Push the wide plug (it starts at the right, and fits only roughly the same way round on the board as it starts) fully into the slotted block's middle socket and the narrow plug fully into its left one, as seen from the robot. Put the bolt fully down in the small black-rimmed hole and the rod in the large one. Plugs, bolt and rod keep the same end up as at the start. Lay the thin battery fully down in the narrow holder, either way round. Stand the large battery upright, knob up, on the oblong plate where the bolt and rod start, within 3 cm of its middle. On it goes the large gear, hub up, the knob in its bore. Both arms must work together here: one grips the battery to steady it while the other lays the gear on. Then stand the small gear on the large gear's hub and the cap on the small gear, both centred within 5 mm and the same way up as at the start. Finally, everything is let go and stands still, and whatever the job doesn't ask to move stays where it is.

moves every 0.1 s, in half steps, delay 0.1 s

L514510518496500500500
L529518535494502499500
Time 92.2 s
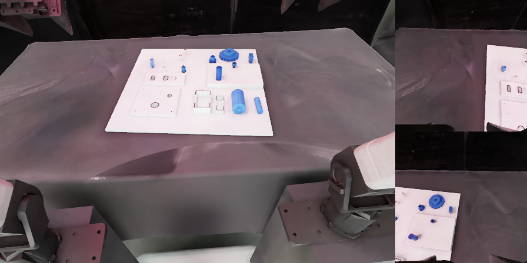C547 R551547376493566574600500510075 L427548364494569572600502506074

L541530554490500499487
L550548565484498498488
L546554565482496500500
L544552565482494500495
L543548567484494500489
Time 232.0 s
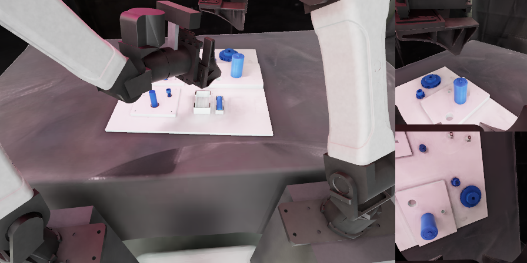C547 R527561399507594533523467591056 L507577373571520567569500427052

R483484530516540542500 L548510543511498491500
R483482532518542544500 L546522543509498493500
R483480532517542546500 L540526540509496493500
R481476532519542546500 L536524538509496493500
R481476530519542548500 L529506529509496493500
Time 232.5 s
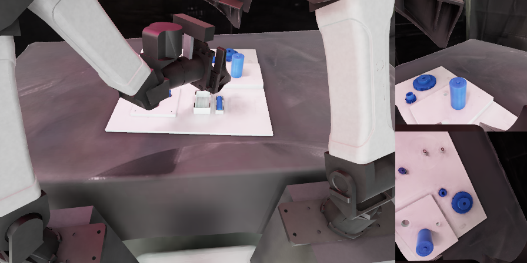C547 R527562404498592539549467581056 L514585378572519567568500427052

R483474526517544548500 L520490520509498493500
R486470523517544548500 L515478514509498491500
R486460523521544546500 L515476514509498493500
R486456523523542547500 L513482511507498493500
R486450521523542549500 L513484511505498494500
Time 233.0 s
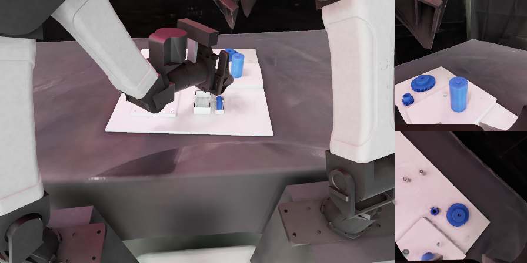C547 R526566409490588546576477560056 L516587380572517567568501427052

R486444523525542549500 L511486509505498494500
R485444525527544549500 L511488509505498494500
R486446523527542547495 L511488509505498494500
R486448521525540547495 L511488509505498494500
R485466529522530538500 L511488509503498494500
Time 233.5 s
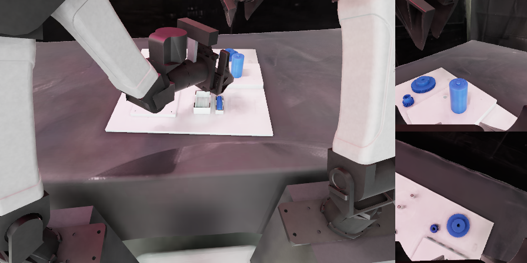C547 R525566411486582555591489539050 L516587380572516568568501427052

R486484535521522530500 L511490509502498496500
R487508533518512522500 L509492507
R487526525513506515500 L510496505
R488512517511504513500 L508498505
R490514519511502511500 L508498505
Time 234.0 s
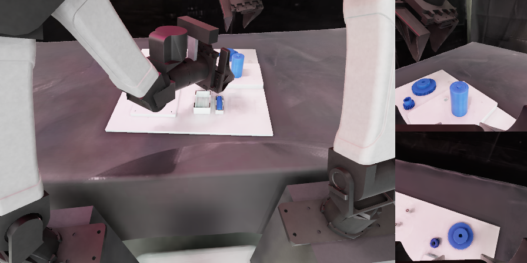C547 R524573414485578561596496529051 L516586381572515568569501427052

R490518519509502511500 L508498505
R490526515507502509500 L508498503
R493524511505502509500 L508498505
R493524511503502508500 L508498503
R493524509501502508500 L506498503
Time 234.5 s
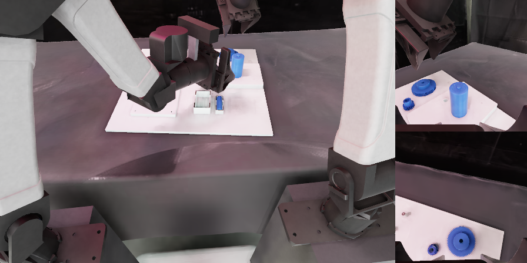C547 R523577416484576563596497528051 L516585381572515568569501427052

R493522509501500506500 L506500503
R495522506501500506500 L506500503
R495522506501500506500 L506500503
R496520504501500506500 L506500503
R495518506501500506500 L504500502
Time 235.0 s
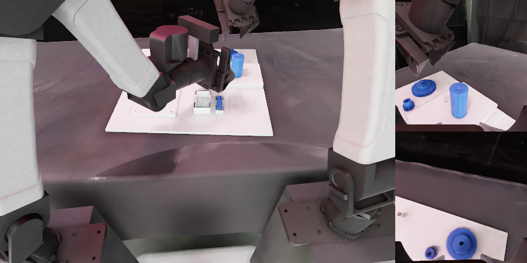C547 R523581417484575564596497528051 L516585381572515568569501427052

R496512504501500506500 L504500502
R496508504501500506500
R496504502499500506500
R496504502499500506500
R496504502499500506500
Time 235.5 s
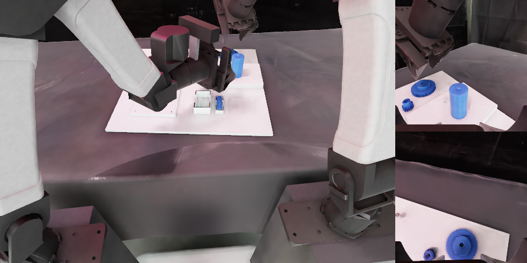C547 R523583418484575564596497528051 L517585381571515568569501428052

R496502502499500506500
R496502502499500506500
R496502502499500506500
R496502502499500506500
R496500502499500506500
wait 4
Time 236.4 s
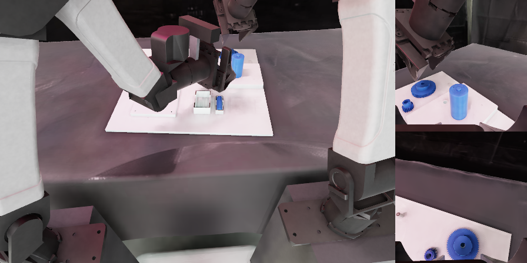C547 R522583418482575564596499528051 L517585381572514568569501428052

R499510506
R499522510
R499534514
R499538512
R499530508
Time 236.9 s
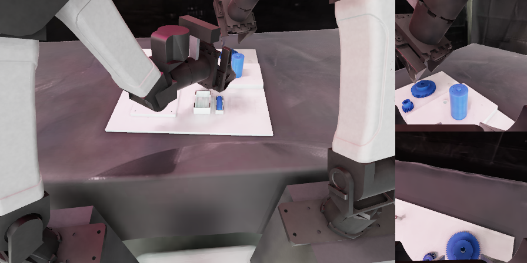C547 R522586419482575564596500528051 L517585381572514568569501428052

R499522506
R499516506
R500514504
R502516500
R502516498
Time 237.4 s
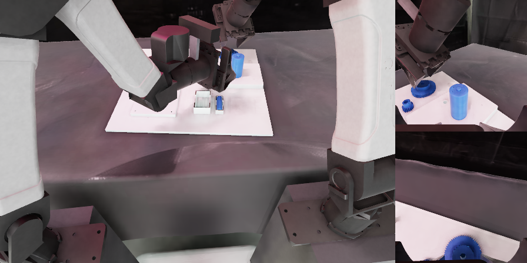C547 R522590421482574564596500528051 L517585381572514568569501428052

R502516498
R502518498
R502518498
R500518498
R500518498
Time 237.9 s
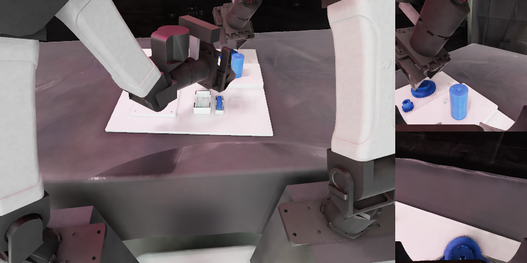C547 R522592421482574564596500528051 L517585381572514568569501428052

R502514498
R502512496
R502508496
R502508496
R502508496
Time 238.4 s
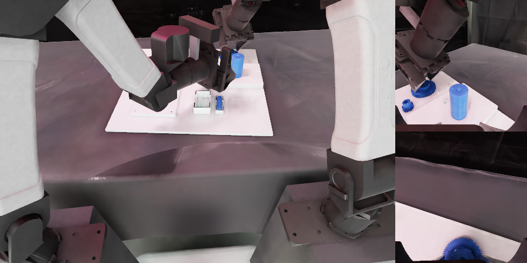C547 R522593422482574564596500528051 L517585381572514568569501428052

R500508496
R501508494
R503508494
R503508494
R501506494
R501506494
R501506494
R503506494
R503506494500500500460
R502502496500500500460
R500500496500500500465
R502498496500500500472
R502498496500500500472
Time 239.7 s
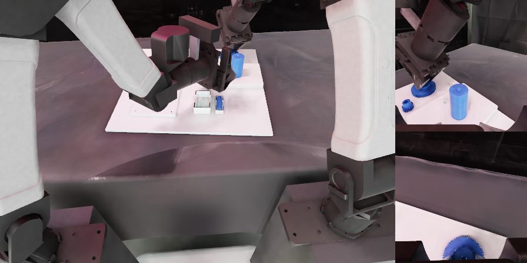C547 R522594421481574564596500528030 L517585381572514568569501428052

R502498496500500500472
R502498496
R502498496
R502498496
R502498496
R502498496
R503498494
R503498494
R503498494
R503500494
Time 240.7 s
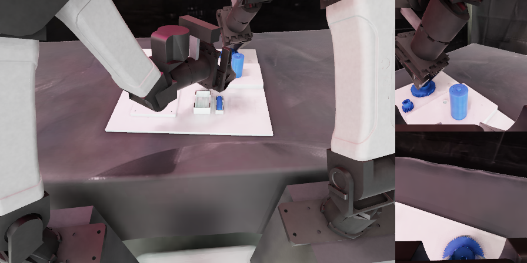C547 R522594422481574565596500528030 L517585381572514568569501428052

R503476492 L509506509
R503452490 L518512520
R503422486 L522516524
R504394480 L520516522
R502370482 L516512520
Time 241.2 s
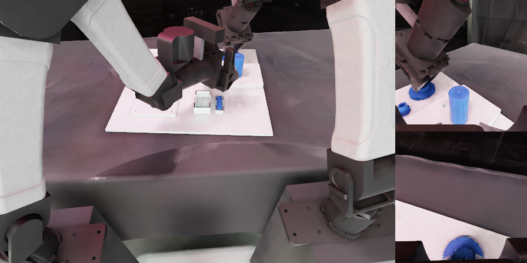C547 R522593420482576563596500528030 L520587384572514568569501427052

R501352474508490503490 L514508518
R500350462510482503490 L511506513
R501362450506474501490 L507510509
R504380438504470498490 L505510507
R505394428502466496490 L506512505
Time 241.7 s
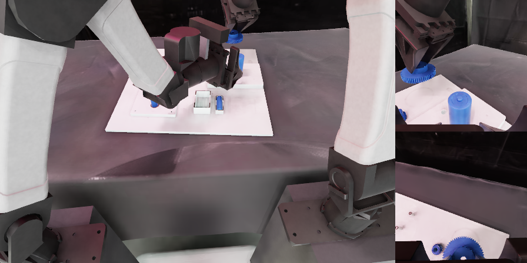C547 R522575415476574563594502534030 L522588387572513568569501427052

R506404420502466496490 L504510504
R510420406502474496490 L504510502
R515440395502482496490 L504512502
R519458391500488496490 L504514502
R521466396500492498490 L504514502
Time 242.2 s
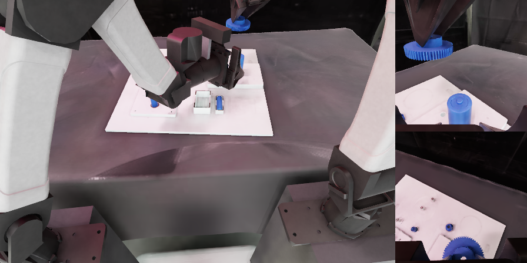C547 R525561400467573560589501546030 L524588388572512568569501427052

R520466402504494498490 L502514504
R520468404504494498490 L502512504
R517476411504494498490 L504512504
R514484423504494498490 L504512504
R510492441502496498490 L502514504
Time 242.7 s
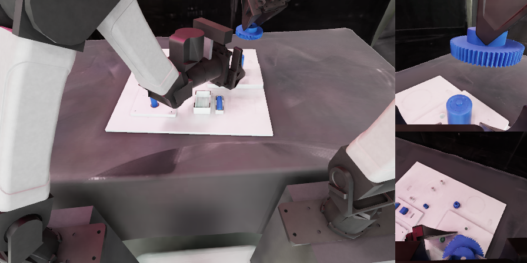C547 R528559383466572561588501547030 L525589390572512568569501427052

R503504468 L502516502
R497508490500496496490 L502514502
R496510502 L502514502
R495502508504496496490 L502514500
R495504514 L502514500
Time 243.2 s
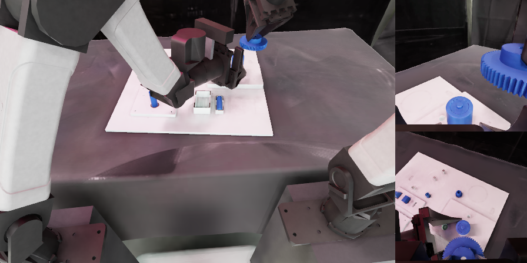C547 R529563378467574559588502547030 L525589390572512568569501427052

R492506515502496496490 L500516500
R492510517 L500516500
R492510517 L500516502
R492506519504496496490 L500516502
R492502517504496496490 L500516500
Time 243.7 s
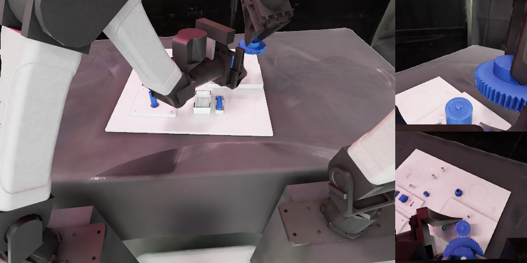C547 R529566380467575558588502547030 L526590391572512568569501427052

R495500514504496496490 L498514500496498504500
R495494510506496497490 L498514500
R495490510506496497490 L498514498
R495490510506496497490 L498514498
R495490510506496497490 L498512498
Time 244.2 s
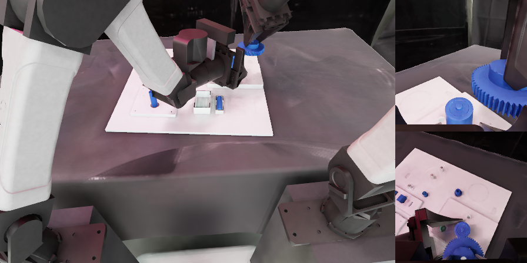C547 R529567380467575557588503547030 L526590391572512569569502428052

R495490510506496497490 L498512500
R495490510506496497490 L498512500
R495490508506496497490 L498512500
R495490510506496497490 L498512500
R495492508506496499490 L498512500
R495492508506498499490 L498514498
R495492506 L498514498
R495494506 L498512498
R496494504 L498508498
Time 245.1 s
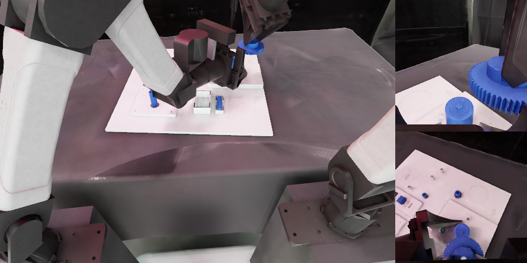C547 R529566381467574558588502548030 L526591391571513569569501428052

R496494504 L498506498
R496494504 L498506498
R496494504 L498506498
R496494502 L498506498
R496494502 L498506498
R496494502 L498506498
R496494504 L498504498
R496494504 L498504498
R498494502
R498494502
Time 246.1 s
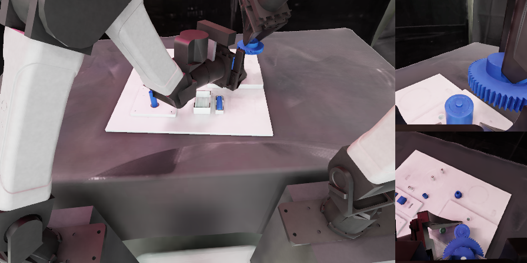C547 R529566381467574558588502548030 L526591391571514569569501428052

R498494502
R498494502 L500500500498500500460
R498494502 L500500500498500500460
R498494502 L500500500500500500463
R500494502 L500498500500500500473
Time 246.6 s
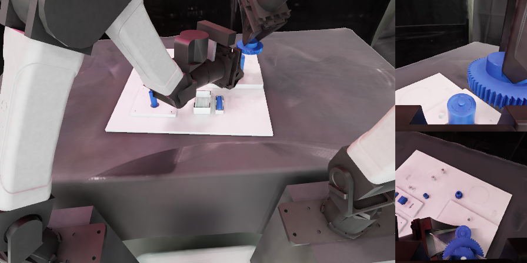C547 R528566381466574558588502548030 L526591391571514569569501428029

R502496502 L500498500500500500473
R502496502 L500500500500500500473
R502496502
R502496502 L500502500
R502496502
R502496502
R502496502
R502496502
R502496502
R502496502
R502496502
R502496502
R502496502
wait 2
R502496500
R500496500
R492506515504500500490
R485516531508500503490
R485516529506500503490
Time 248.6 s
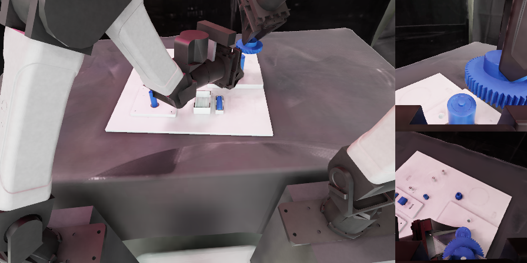C547 R528565383466572560587500549030 L526591391571514569569501428029

R483530528504500502490
R483538524502500502490
R484538520
R487536513
R489530507
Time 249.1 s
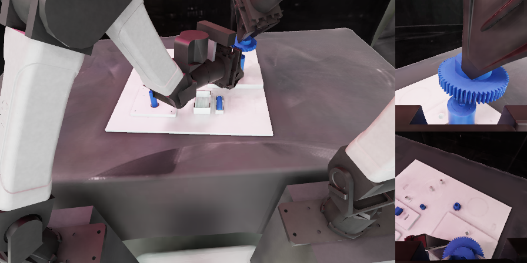C547 R525568388465569564587499549030 L526591391571514569569501428029

R492528501
R494532497
R494534495494500501490
R494536495492500501490
R494536495492500501490
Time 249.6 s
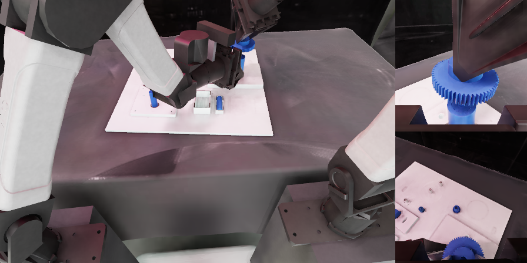C547 R525569389465568565587498549030 L526591391571514569569501428029

R494536495492500501490
R495536493492500501490
R495536493492500501490
R495536493492500501490
R495534493492500501490
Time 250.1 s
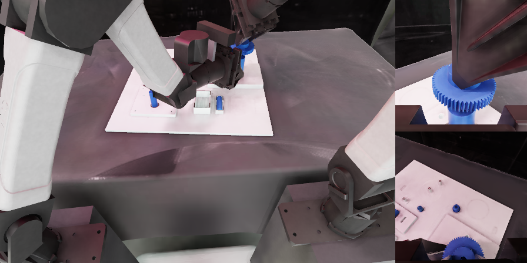C547 R525571390465568565587498549030 L526591391571514569569501428029

R495534493492500501490
R495534493492500501490
R495534493492500501490
R495532491492500501490
R495528491492500501490
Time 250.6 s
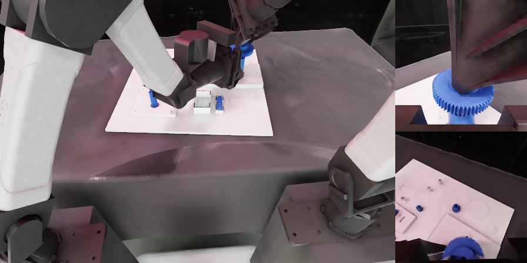C547 R525572390465568565587498549030 L526591391571514569569501428029

R495526491492500501490
R495526491492500501490
R495526491492500501490
R495526491492500501490
R495526491492500501490
R495526491492500501490
R495524491492500501490
R495516493
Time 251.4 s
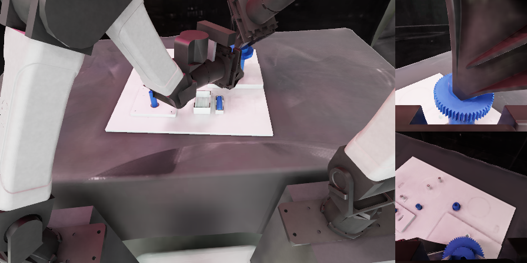C547 R525574389465569564587499549030 L526591391571514569569501428029

R496506496
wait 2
R496502498
R494504497500498500490
R496504498
R496504498
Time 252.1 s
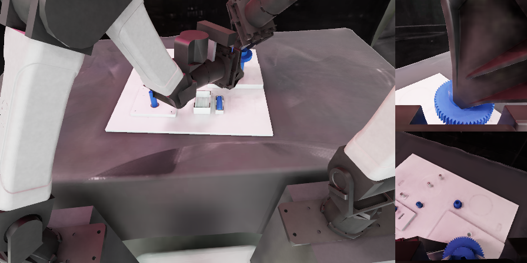C547 R524575389465569563587499549030 L526591391571514569569501428029

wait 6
R502502500
R502504500
R502504500500500500520
R502504500500500500520
R502504500500500500519
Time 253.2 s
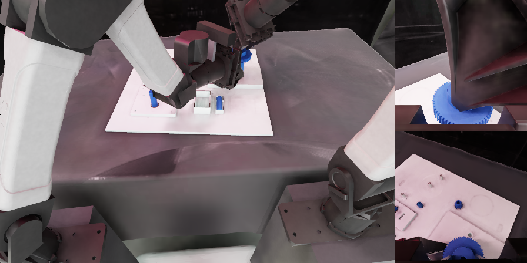C547 R524576389465569563587499550048 L526591391571514569569501428029

hold
hold
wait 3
R502474500502500500500
R502446498504500500500
R502418496508500503500
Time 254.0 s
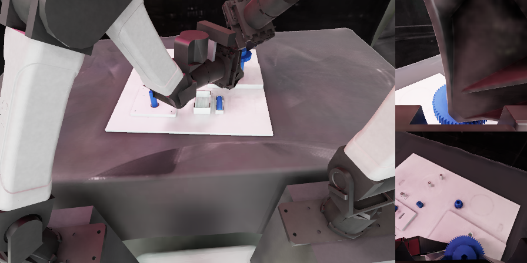C547 R524576389465569563587499550048 L526591391571514569569501428029

R503388494510500503500
R503366492514500505500
R503384490512500505500
R504396484508500503500
R504408476504498502500
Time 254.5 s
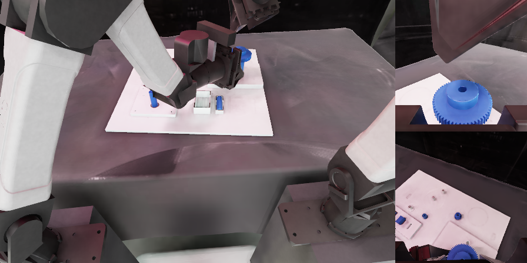C547 R524562391463564567587498550048 L526591391571514569569501428029

R506430477 L500498500
R506444479 L500496500
R504458478 L500496500500500500540
R504462480 L500496500500500500540
R504460482 L500496500500500500540
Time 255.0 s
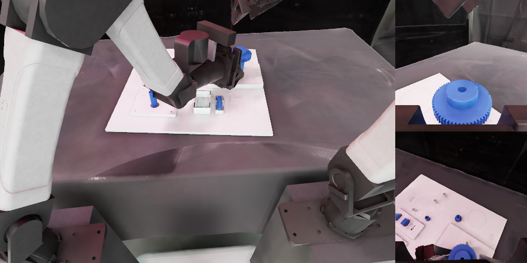C547 R524557390463564567587498550048 L526592391571514569570501429041

R504458484 L502496498500502500523
R501458486 L504496496
R501456486 L504496496
R501456486 L504496496
R501458486 L504496496
R501456488 L497478490
R501456488 L491462485
R501456488 L480442476
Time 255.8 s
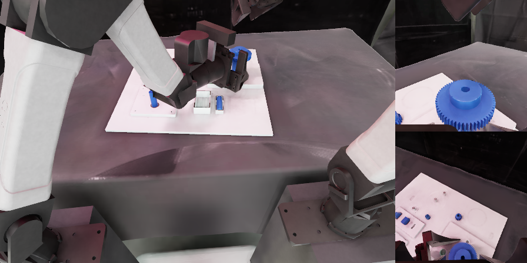C547 R524557389464565567587498550048 L525592391570514570571501429072

R501456488 L471424467
R501456488 L460402460
R501460488 L458382462509500493500
R501472490 L457376463511500491500
R493496507496500498500 L445384468511498491500
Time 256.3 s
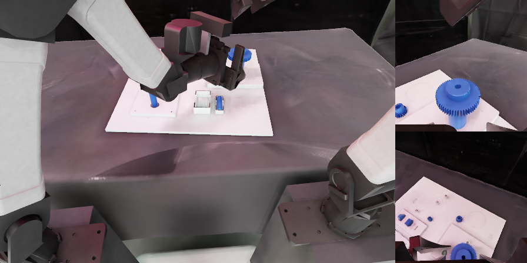C547 R524551388462562569587498550048 L520582383571519568569500428073

R486516523488500495500 L433398469509498495500
R480526536485498492500 L423410468506498497500
R473550551479498490495 L414426473504498498500
R464564557471498487495 L410440475
R460568560469498485500 L406452474504500500500
